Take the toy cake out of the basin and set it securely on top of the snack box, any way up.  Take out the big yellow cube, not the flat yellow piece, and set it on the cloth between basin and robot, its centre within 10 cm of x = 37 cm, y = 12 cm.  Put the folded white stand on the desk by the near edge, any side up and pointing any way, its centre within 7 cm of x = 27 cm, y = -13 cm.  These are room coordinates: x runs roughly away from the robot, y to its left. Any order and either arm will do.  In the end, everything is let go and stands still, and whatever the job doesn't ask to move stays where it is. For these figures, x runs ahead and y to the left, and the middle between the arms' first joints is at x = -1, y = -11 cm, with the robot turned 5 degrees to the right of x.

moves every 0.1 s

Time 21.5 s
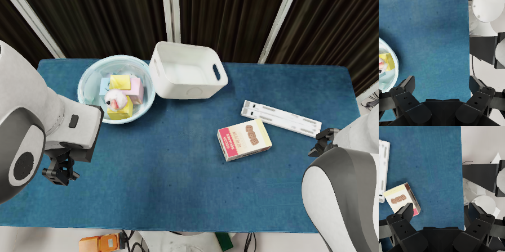C568 R566641276499600499490498400085e556555160 L442640287499600498487498401085e430555171

R502509512500501500500
R505517524500502500500
R505518523
R507525529498503500500
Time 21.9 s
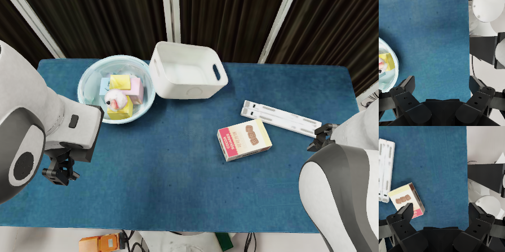C568 R566642280499600501490501400085e556554162 L442640287499600498487498401085e430555171

R509529535497505500500
R510531541498505500500
R509526534497505500500
R510527535497505500500
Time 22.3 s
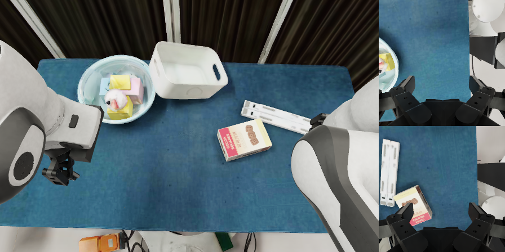C568 R568650289499600501487501401085e557549176 L442640287499600498487498401085e430555171

R511528537497505500500
R511530542498505500500
R510526535498505500500
R510528536498505500500
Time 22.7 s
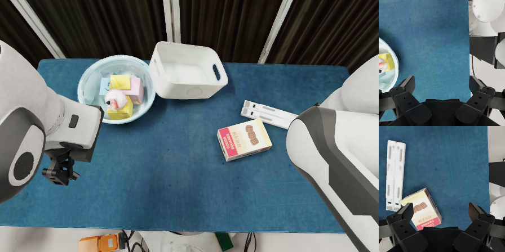C568 R570657299500600501484500401085e558547189 L442640287499600498487498401085e430555171

R510529538498505500500
R511531542499505500500
R509527535498505500500
R510529536498505500500
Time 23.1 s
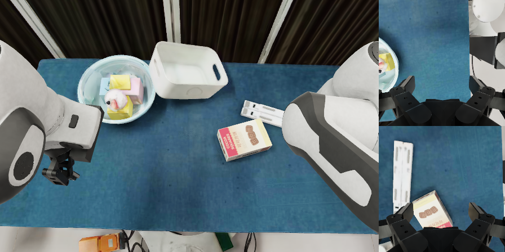C568 R572663308500600500481500402085e560547202 L442640287499600498487498401085e430555171

R510530538498505500500
R511532543499505500500
R509528536499505500500
R509530537499505500500
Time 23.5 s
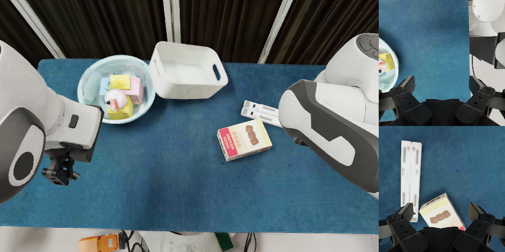C568 R574669317500600500478500402085e561549214 L442640287499600498487498401085e430555171

R510531539499505500500
R510532542499505500500
R509528535499505500500
R509529536499505501500
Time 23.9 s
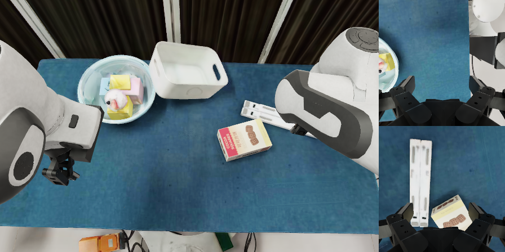C568 R577677327501600500475500403085e562553226 L442640287499600498487498401085e430555171

R509528535499505501500
R508526533500505501500
R507524531500504501500
R505521525500504501500
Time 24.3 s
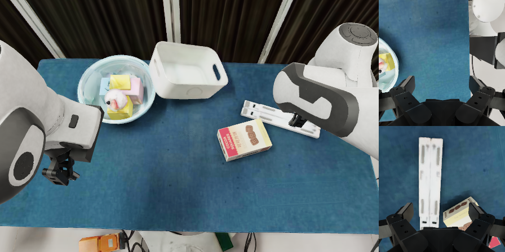C568 R579683335501600500472500404085e563558235 L442640287499600498487498401085e430555171

R504518521500504501500
R504516518500504501500
R503514516500503501500
R503513515500503501500
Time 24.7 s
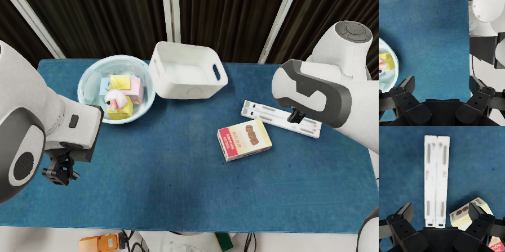C568 R580686339501600500471500404085e564560240 L442640287499600498487498401085e430555171

R503512514500503501500
R503512513500503501500
R503513513500503501500
R502512511499503501500
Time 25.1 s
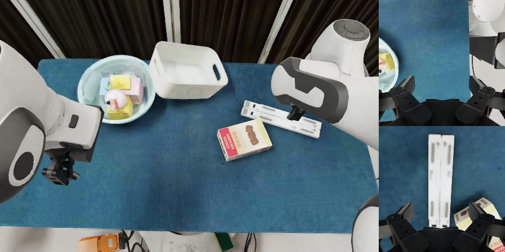C568 R580687342501600500470501404085e564562242 L442640287499600498487498401085e430555171

R502510508499503501500
R501509506
R501507504
R501506503
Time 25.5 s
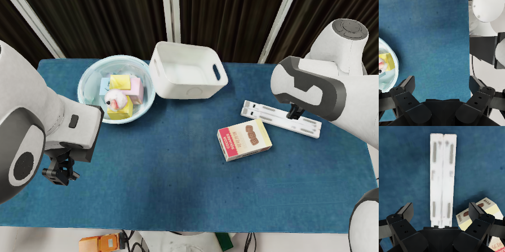C568 R580688343501600500470501405085e564563243 L442640287499600498487498401085e430555171

R501506503
R501506503
R500506502
R500505502
R500505502
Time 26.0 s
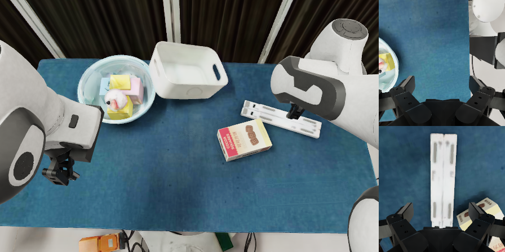C568 R581688343501600500469501405085e565563244 L442640287499600498487498401085e430555171

R500504502
R500504501
R500504501
R500504501
R500504501
R500504501
R499504501
R500503501
hold
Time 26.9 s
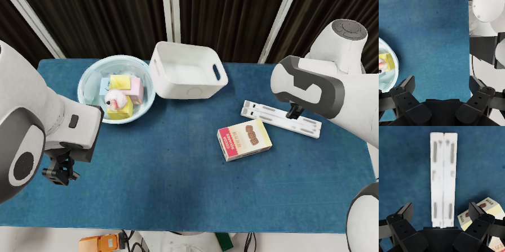C568 R581689344501600500468500405085e565564244 L442640287499600498487498401085e430555171

hold
hold
hold
hold
hold
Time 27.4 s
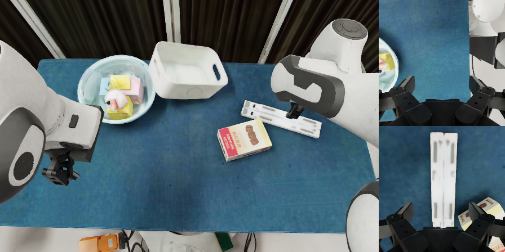C568 R581689344501600500468500405085e565564245 L442640287499600498487498401085e430555171

hold
hold
R499512498
R499523498
R499537497
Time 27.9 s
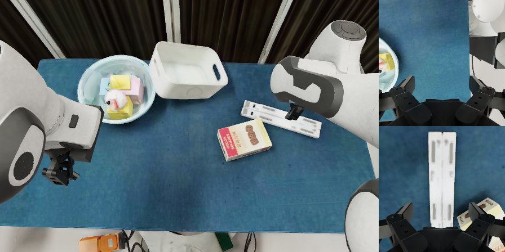C568 R581692343500600498468498405085e565565246 L442640287499600498487498401085e430555171

R499543498
R499541499
R499536499
R499528500
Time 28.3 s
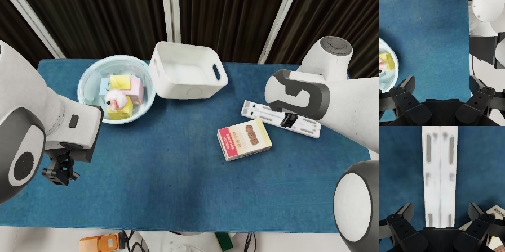C568 R581704342500600497468497405085e565570251 L442640287499600498487498401085e430555171

R498521501503500500500
R498516502503500500500
R498512503503500500500
R498511503
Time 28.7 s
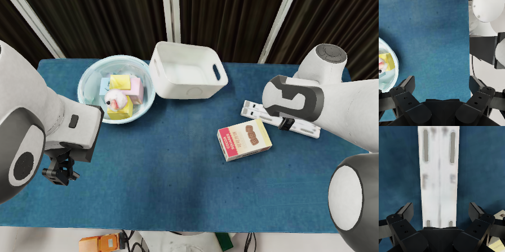C568 R581709342500600497467497406085e566572254 L442640287499600498487498401085e430555171

R498510503
R498511503
R498511503
R498510503
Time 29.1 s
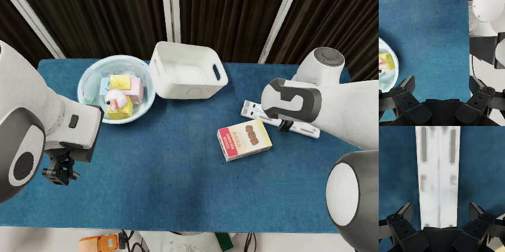C568 R581712341500600497467498406085e566574255 L442640287499600498487498401085e430555171

R498507504
R498504504
R498502505
R498501505503499500500
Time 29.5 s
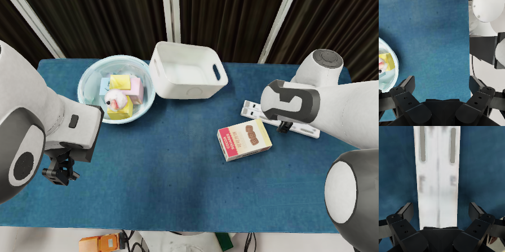C568 R581713341500600497467498406085e566574255 L442640287499600498487498401085e430555171

R498501505
R498501504
R498501504
R498501504
R498501504
R498501504
R498501503
R498502501
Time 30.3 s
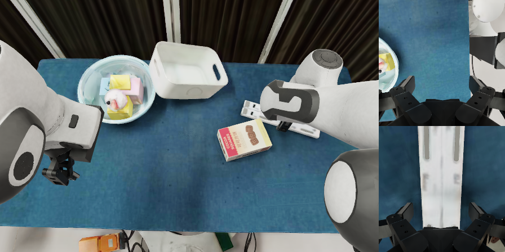C568 R580713343500600499467500405085e566574255 L442640287499600498487498401085e430555171

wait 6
R501500498
R501500498
R500500498
R500500498
R500500498
R500500498
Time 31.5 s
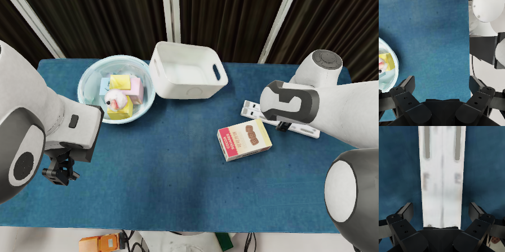C568 R580713343500600500467500405085e566575256 L442640287499600498487498401085e430555171

R500500498500500500460
R500500498500500500460
R500500498500500500460
R500499498500500500460
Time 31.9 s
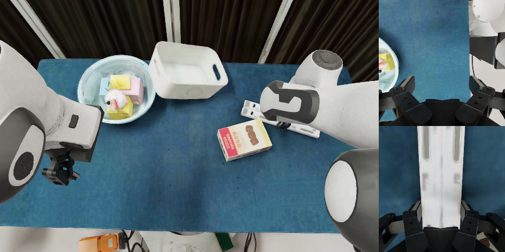C568 R580713343500600500468500405056e566575256 L442640287499600498487498401085e430555171

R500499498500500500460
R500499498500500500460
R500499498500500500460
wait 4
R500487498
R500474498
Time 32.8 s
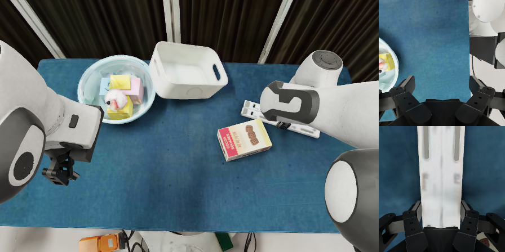C568 R580713343500600500468500405056e566574255 L442640287499600498487498401085e430555171

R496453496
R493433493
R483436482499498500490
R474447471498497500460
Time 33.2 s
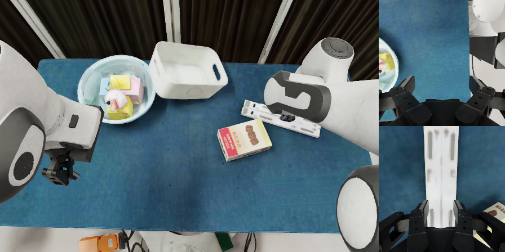C568 R580701343500600502468502405040e565568249 L442640287499600498487498401085e430555171

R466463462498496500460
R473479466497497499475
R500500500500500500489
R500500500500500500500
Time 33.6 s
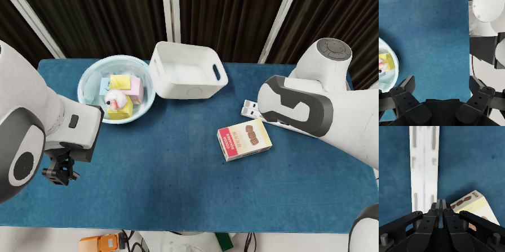C568 R572693336499600502472501404001e562561240 L442640287499600498487498401085e430555171

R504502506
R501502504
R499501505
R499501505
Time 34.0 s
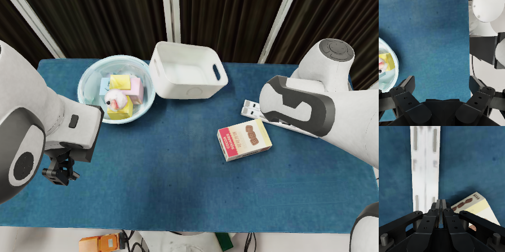C568 R573693336499600502472501404001e563561241 L442640287499600498487498401085e430555171

R499501505500500500540
R499501505500500500540
R499501505500500500540
R499501505500500500540
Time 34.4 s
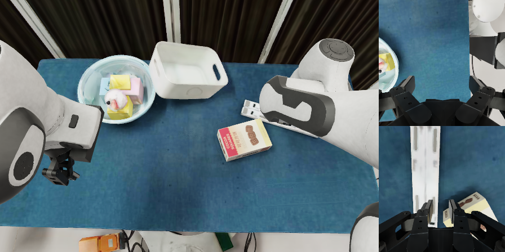C568 R573693336499600502472501404032e563561241 L442640287499600498487498401085e430555171

R499501505500500500540
R499501505500500500540
R499501505500500500536
R499501505500500500524
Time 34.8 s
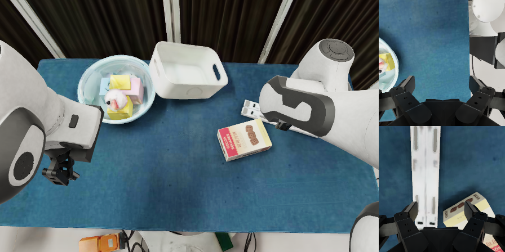C568 R573693336499600502472502404078e563561241 L442640287499600498487498401085e430555171

R499500504500500500513
R499500504
R500500503
hold
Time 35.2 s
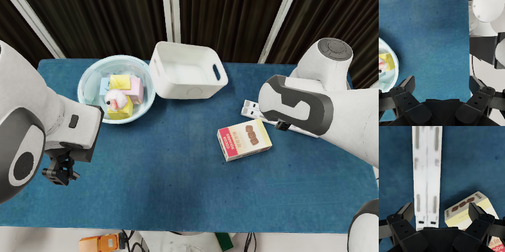C568 R572694337499600502472502404085e563562241 L442640287499600498487498401085e430555171

hold
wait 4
R509506507499502500500
R518513515498503499500
R525521520497504499500
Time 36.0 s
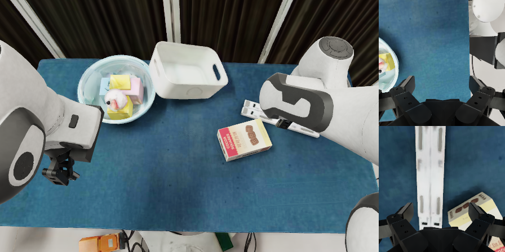C568 R574695339499600502470502404085e563563243 L442640287499600498487498401085e430555171

R527527522497504499500
R521531517497503499500
R514531511497502500500
R507522506
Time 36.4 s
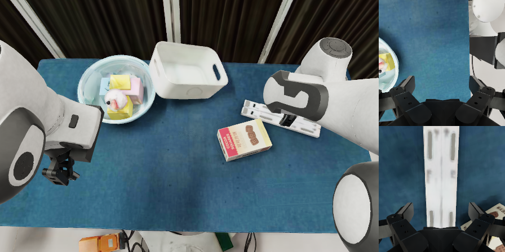C568 R580704343500600500468500405085e565570251 L442640287499600498487498401085e430555171

R503517503
R502513502
R502512502
R502510502
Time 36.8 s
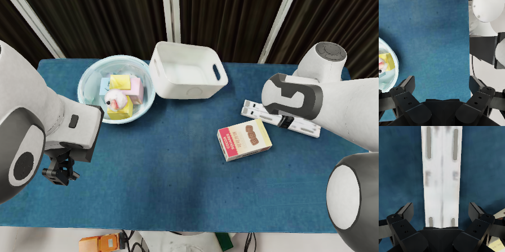C568 R580709344500600498468499405085e565573254 L442640287499600498487498401085e430555171

R502509502
R502509502
R502509502
R502509502
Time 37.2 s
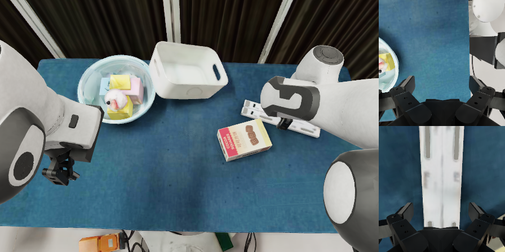C568 R580712343500600498467499405085e566574255 L442640287499600498487498401085e430555171

R502509502
R502506502
R502503503
R502500503
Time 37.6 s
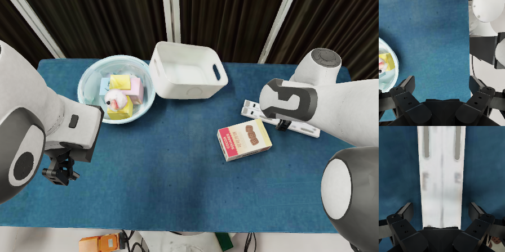C568 R580714343500600498467498405085e566576256 L442640287499600498487498401085e430555171

R502498503
R502498502
R502498501
R501499501
hold
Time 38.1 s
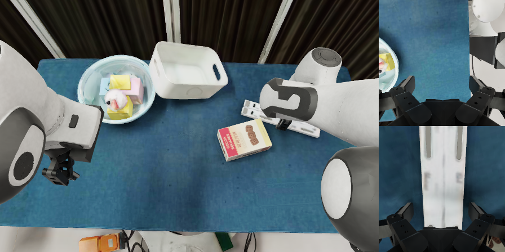C568 R580714344500600499467499405085e566576257 L442640287499600498487498401085e430555171

R501499500501500500460
R501499500501500500460
R501499500501500500460
R501499500501500500460
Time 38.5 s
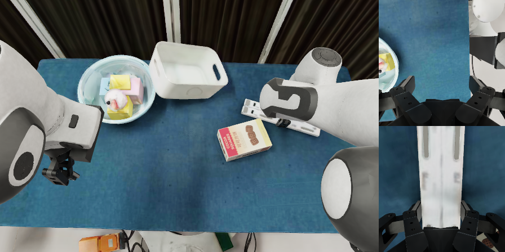C568 R581713344500600499467499405056e566576257 L442640287499600498487498401085e430555171

R501500499501500500460
R501500499500500500460
R501500499500500500460
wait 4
R501487499
R501474499
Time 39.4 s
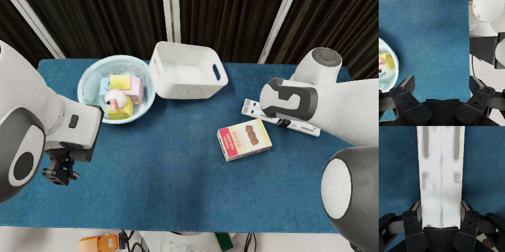C568 R581713344500600499467499406056e566575256 L442640287499600498487498401085e430555171

R497453496
R493433492
R482435480499498500490
R472444468499496500490
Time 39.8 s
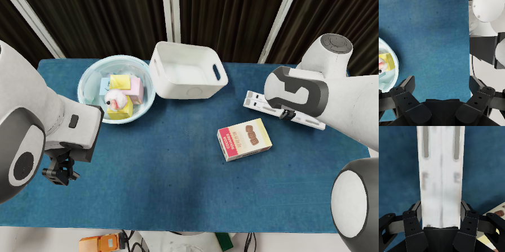C568 R580702346500600500467500405056e565571252 L442640287499600498487498401085e430555171

R464460457499495500490
R470476459498496499490
R471486456498497499490
R471491457499497499490
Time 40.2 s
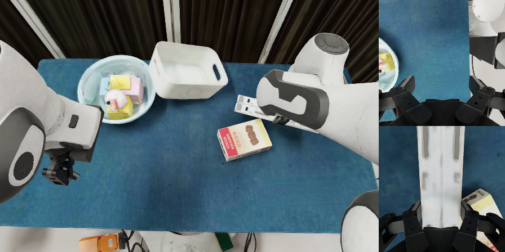C568 R570694337498600500473499404056e562562243 L442640287499600498487498401085e430555171

R468493455500497498490
R473492462
R471491461501498498490
R470489460501497498490
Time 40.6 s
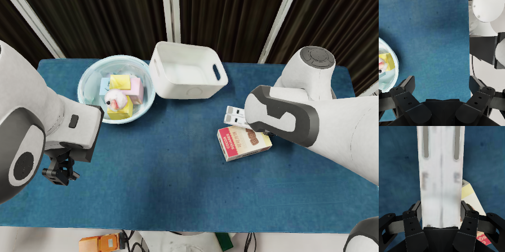C568 R561695329498600499476498403056e560559238 L442640287499600498487498401085e430555171

R468490458501497498490
R474490463501498497490
R474490462501498497490
R473490461501497497490
